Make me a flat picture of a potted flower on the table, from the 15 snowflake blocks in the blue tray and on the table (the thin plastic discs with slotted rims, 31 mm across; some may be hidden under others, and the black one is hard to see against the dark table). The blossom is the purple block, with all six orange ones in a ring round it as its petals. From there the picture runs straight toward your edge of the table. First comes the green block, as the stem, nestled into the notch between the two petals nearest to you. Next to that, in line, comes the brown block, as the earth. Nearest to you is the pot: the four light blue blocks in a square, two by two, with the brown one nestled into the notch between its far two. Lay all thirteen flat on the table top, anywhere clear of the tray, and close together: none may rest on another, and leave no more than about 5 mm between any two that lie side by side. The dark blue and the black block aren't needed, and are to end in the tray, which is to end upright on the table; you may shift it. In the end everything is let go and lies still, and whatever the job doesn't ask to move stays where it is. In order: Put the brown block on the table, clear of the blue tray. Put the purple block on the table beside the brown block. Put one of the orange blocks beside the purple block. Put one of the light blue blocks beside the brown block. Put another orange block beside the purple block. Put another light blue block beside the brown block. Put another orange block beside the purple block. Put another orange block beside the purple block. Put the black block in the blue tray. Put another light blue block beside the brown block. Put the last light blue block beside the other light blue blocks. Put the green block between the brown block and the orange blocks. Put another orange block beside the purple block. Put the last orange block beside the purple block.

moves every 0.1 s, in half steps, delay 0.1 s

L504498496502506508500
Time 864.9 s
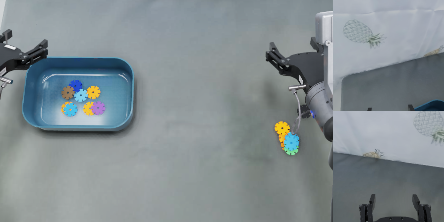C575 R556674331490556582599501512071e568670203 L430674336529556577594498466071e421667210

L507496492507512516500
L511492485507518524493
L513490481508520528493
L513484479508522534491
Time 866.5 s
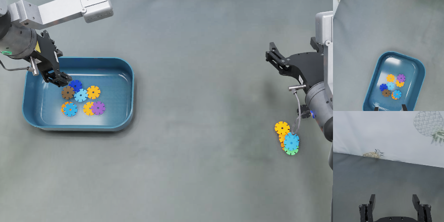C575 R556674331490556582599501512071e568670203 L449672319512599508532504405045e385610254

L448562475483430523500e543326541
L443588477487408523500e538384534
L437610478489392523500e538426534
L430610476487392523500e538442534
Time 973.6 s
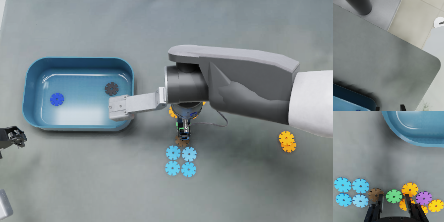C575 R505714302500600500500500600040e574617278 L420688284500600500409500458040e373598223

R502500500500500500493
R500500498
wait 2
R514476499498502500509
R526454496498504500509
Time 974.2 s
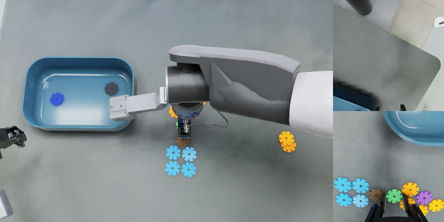C575 R505714301500600500500500600033e576617278 L420688284500600500409500458040e373598223

R570458496498504500506
R607476487498504500500
R637492484498508498500
R639496479496506500500e601452444
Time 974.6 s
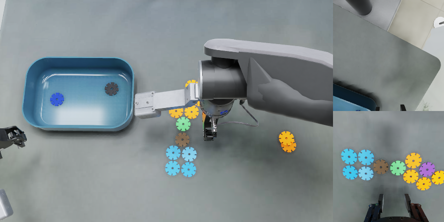C575 R521708299500600498503502600040e589610273 L420688284500600500409500458040e373598223

R639498479496506500500e592452436
R641496483496508498500
R625498484496508500500
R611500485498506500500
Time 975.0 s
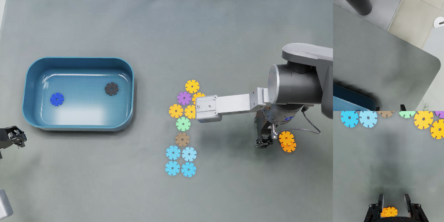C575 R547708295500600495507505600040e606603262 L420688284500600500409500458040e373598223

R573506489
R544514493
R518510497
R508504498
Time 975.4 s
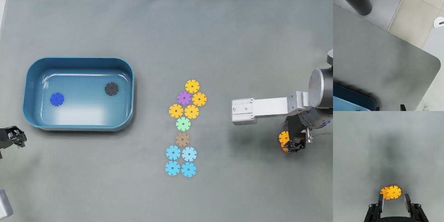C575 R561709293499600494508506599040e613600254 L420688284500600500409500458040e373598223

hold
hold
R500512500
R500524500
R500526498
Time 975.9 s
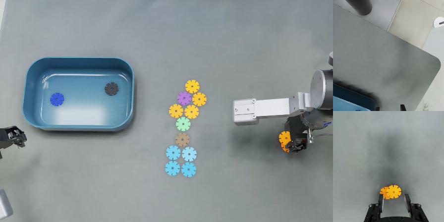C575 R561711294500600495509505599040e613601254 L420688284500600500409500458040e373598223

R498522498
R498516498
R498512498
R498508500498502500495
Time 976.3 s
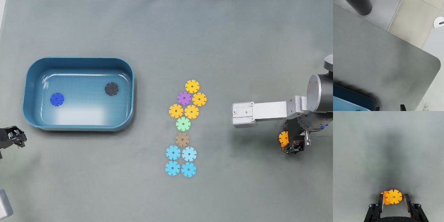C575 R561715293500600494508506599040e612603255 L420688284500600500409500458040e373598223

R498506500498502500495
R498504500500500500486
R498502498500500500489
R498502496500500500493
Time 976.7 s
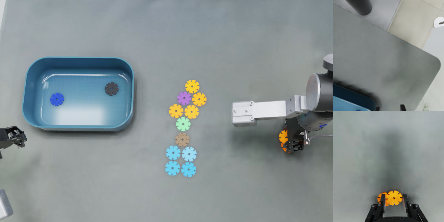C575 R561715294500600494509506599031e612603255 L420688284500600500409500458040e373598223

R498502496500500500495
R498502496498500500495
R498502496498500500495
R498482496498500500505
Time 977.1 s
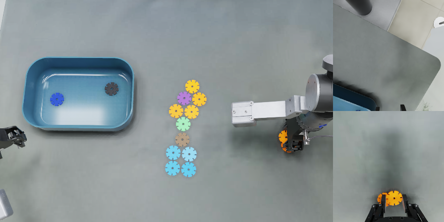C575 R561715294500600494509506599030e612603255 L420688284500600500409500458040e373598223

R498464496
R500450504
R502448506
R502468506
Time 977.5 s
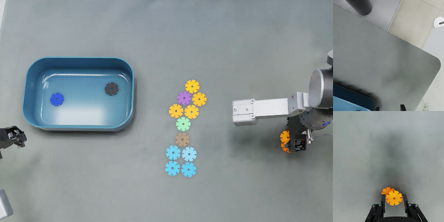C575 R561709293500600493509507599030e613600254 L420688284500600500409500458040e373598223

R502488506
hold
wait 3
R475500514502498500500
R448500527
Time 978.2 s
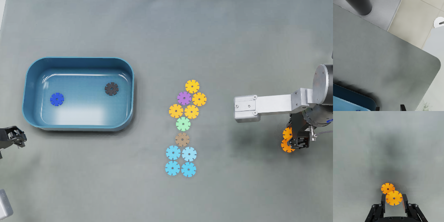C575 R561706294500600494509506599030e612599254 L420688284500600500409500458040e373598223

R411502546502496502500
R389504557504494502500
R376504562504494502500
R374504562504494500500
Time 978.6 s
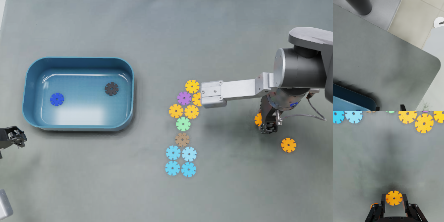C575 R544706303500600496507504600030e601602265 L420688284500600500409500458040e373598223

R374504564504494500500
R374502562502494502500
R376502562502494502500
R376504562504494502500
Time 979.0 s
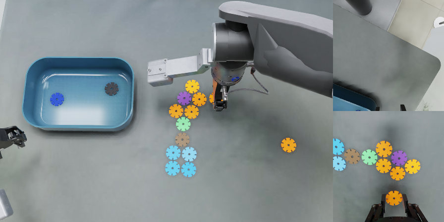C575 R520707316500600498504502600030e581606278 L420688284500600500409500458040e373598223

R401518546504494500500
R430532530
R465536514
R484532503
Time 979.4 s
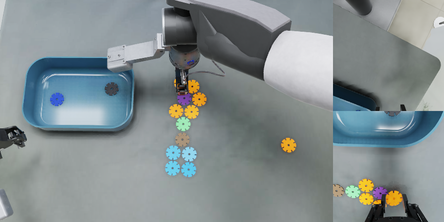C575 R503711324500600500501500600030e562610282 L420688284500600500409500458040e373598223

R496522500
R498512498
R498506500
R498504500e504512498
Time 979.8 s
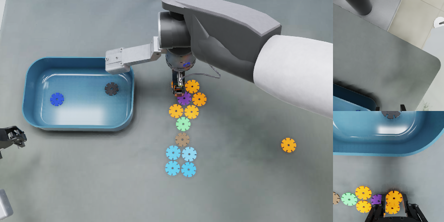C575 R503714325501600499501500600030e560612282 L420688284500600500409500458040e373598223

Re506510498
R494502496
R496500498
hold
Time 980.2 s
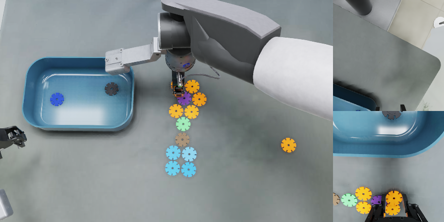C575 R502715325501600499501501600030e560614282 L420688284500600500409500458040e373598223

hold
hold
hold
hold
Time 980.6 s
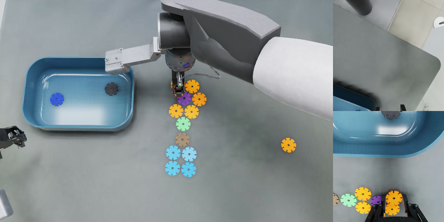C575 R502715325501600500501500600030e560614282 L420688284500600500409500458040e373598223

hold
R500500500500498500514
hold
R500500500500500502496
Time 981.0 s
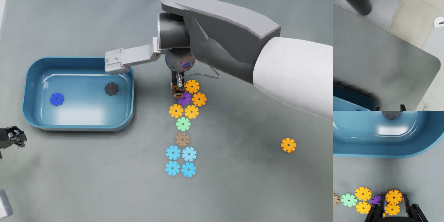C575 R502715325501600500501500600037e560614282 L420688284500600500409500458040e373598223

R500500500500500500491
R500500500500500500493
hold
hold
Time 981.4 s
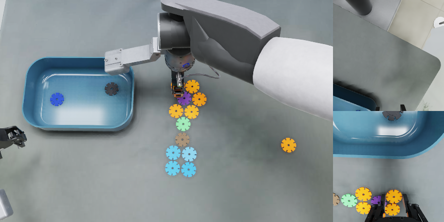C575 R502715325500600500500500600032e561613282 L420688284500600500409500458040e373598223

hold
R512476493500500500509
R523454487500500500509
R562458470502500500506
R595474450
R616490435
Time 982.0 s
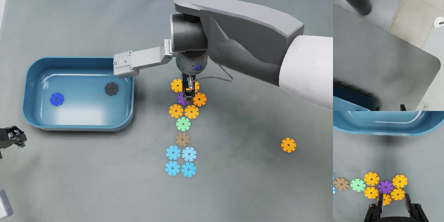C575 R510708320500600500500500600040e571609280 L420688284500600500409500458040e373598223

R618496433
R620498431
R620498431
R620498431
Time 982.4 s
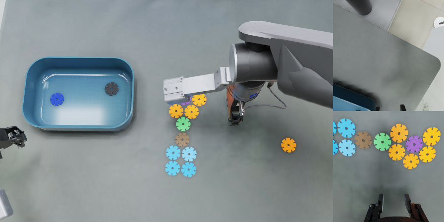C575 R533708306500600500500500600040e595605270 L420688284500600500409500458040e373598223

R620500433
R606500439
R593500446
R560506464
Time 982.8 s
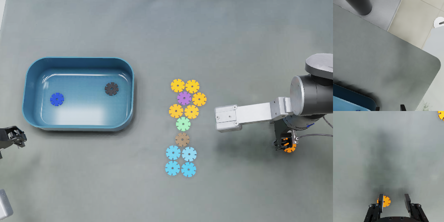C575 R555708294500600500499500600040e612602255 L420688284500600500409500458040e373598223

R537512478
R515508491e511510481
R506504496e505510490
hold
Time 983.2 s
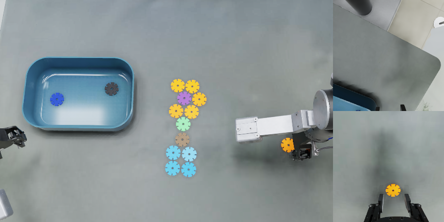C575 R562709290501600500500500600040e616601248 L420688284500600500409500458040e373598223

hold
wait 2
R502512500
R502526500
R500528500
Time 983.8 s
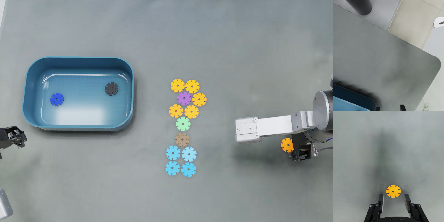C575 R562711290501600500500500600040e616602248 L420688284500600500409500458040e373598223

R498524498
R498518498
R498512498
R498508500500500502495
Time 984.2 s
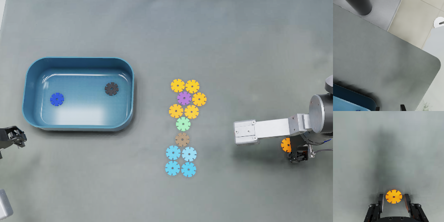C575 R562715290501600500500500600040e616604249 L420688284500600500409500458040e373598223

R498506500500500502495
R500504500500500500486
R500502498498500500489
R500502498498500500493
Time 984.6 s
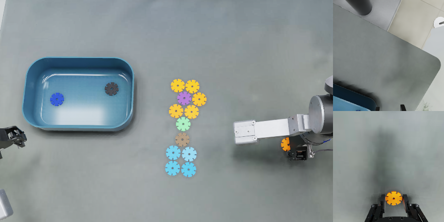C575 R562716290500600501500499600032e615605250 L420688284500600500409500458040e373598223

R500502498500500500495
R500502498500500500495
R500502498500500500495
R502484498498500500505
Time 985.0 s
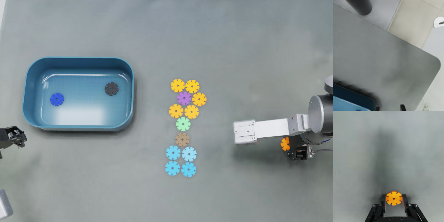C575 R562716290500600501500499600030e615604249 L420688284500600500409500458040e373598223

R502464498
R500450506
R500446508
R500466508
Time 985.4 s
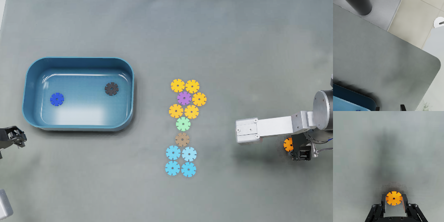C575 R562709289500600498500502600030e616602248 L420688284500600500409500458040e373598223

R500486508
R500496504
R500498504
R500498504
R500498504
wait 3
R471500514
R443500526
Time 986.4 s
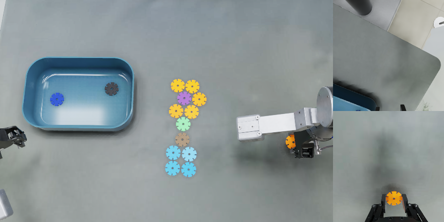C575 R562707290500600500501500600030e616601249 L420688284500600500409500458040e373598223

R402502538
R381504547
R365504552
R367504552
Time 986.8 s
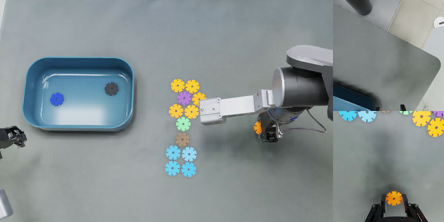C575 R543706299500600500501500600030e604604262 L420688284500600500409500458040e373598223

R365504550
R365504550
R365504550
R367504550
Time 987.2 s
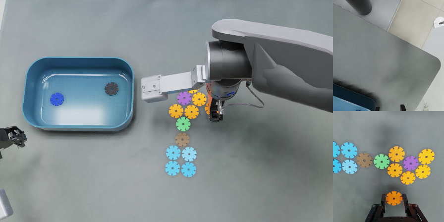C575 R517707310500600500501500600030e583609276 L420688284500600500409500458040e373598223

R392518539
R419532527
R459536511
R482534501
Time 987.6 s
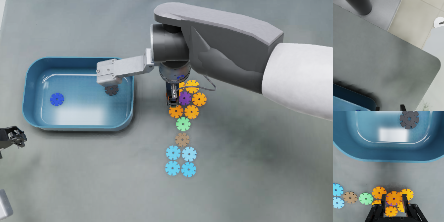C575 R498710317500600500500500600030e564613282 L420688284500600500409500458040e373598223

R498522498
R500514496
R500506498
R500506498
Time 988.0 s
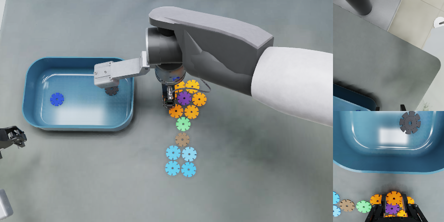C575 R497714318500600500501500600030e561615281 L420688284500600500409500458040e373598223

R500504498
R500504496
R498504496
R498504496
R500502498
hold
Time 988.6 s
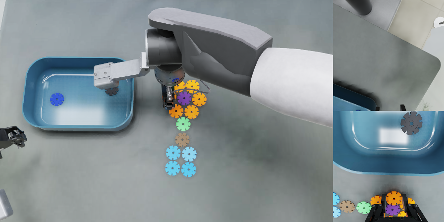C575 R497714317500600500500500600030e561616281 L420688284500600500409500458040e373598223

hold
R500500500500500500514
hold
R500500500500500500496
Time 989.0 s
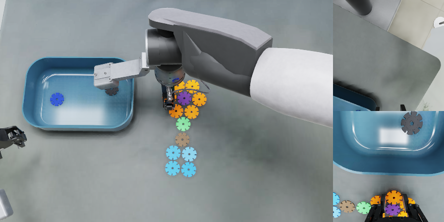C575 R497714317500600500500500600037e561616281 L420688284500600500409500458040e373598223

R500500500500500500491
R500500500500500500493
hold
hold
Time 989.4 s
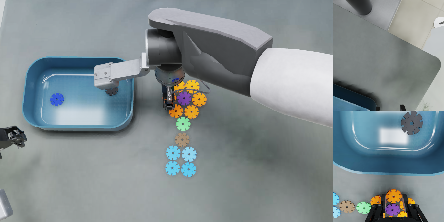C575 R497714317500600500500500600032e561615281 L420688284500600500409500458040e373598223

hold
R508476502500500500509
R516452501500500500509
R553434509502502500506
R583430511
R607434513
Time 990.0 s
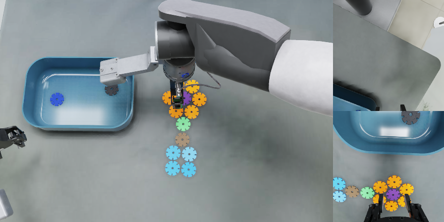C575 R504706317500600499500501600040e568609281 L420688284500600500409500458040e373598223

R613438513
R615442513
R613442513
R591452510
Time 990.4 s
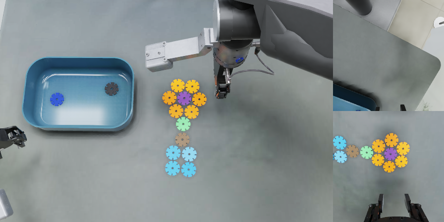C575 R526694319500600499500501600040e586599276 L420688284500600500409500458040e373598223

R571462510
R536480506
R514492503
hold
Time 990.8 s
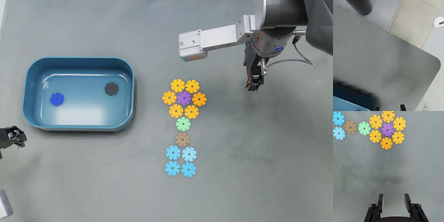C575 R537688320500600500501500600040e594594271 L420688284500600500409500458040e373598223

hold
hold
hold
hold
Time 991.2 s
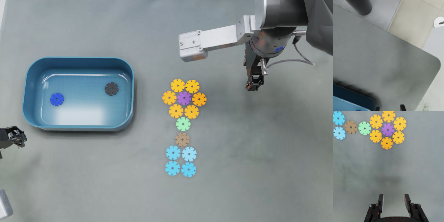C575 R537688320500600500501500600040e594594271 L420688284500600500409500458040e373598223

hold
hold
hold
hold
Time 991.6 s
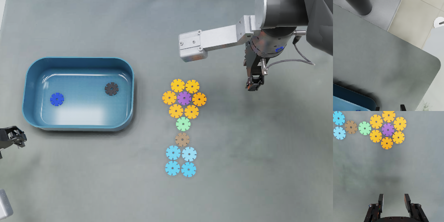C575 R537688320500600500501500600040e594594271 L420688284500600500409500458040e373598223

hold
hold
hold
hold
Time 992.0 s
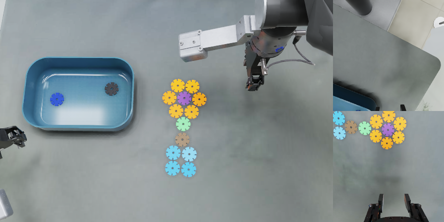C575 R537688320500600500501500600040e594594271 L420688284500600500409500458040e373598223

done
